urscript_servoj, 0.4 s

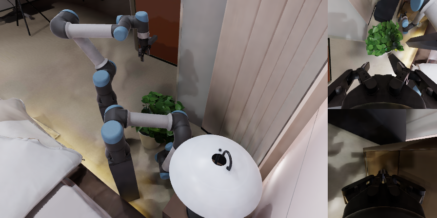R joints -191 15 93 -236 -120 -57, 492 -337 131, 42 -60 -68, 40 -56 73, 1. L joints -204 -117 116 -89 -91 18, 328 252 862, 1 -2 -100, -66 -75 1, 85. Camera 45 -1008 1660, 22 66 -72, 95 -32 0
servoj([-3.3379, 0.2583, 1.6295, -4.1141, -2.1004, -0.9938]) # right
rq_move(252) # right
servoj([-3.5558, -2.0463, 2.0188, -1.5582, -1.5854, 0.3213]) # left
rq_move(0) # left

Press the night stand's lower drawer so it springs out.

servoj([-3.2178, 0.2470, 1.7128, -4.1125, -2.1626, -0.8716]) # right
rq_move(198) # right
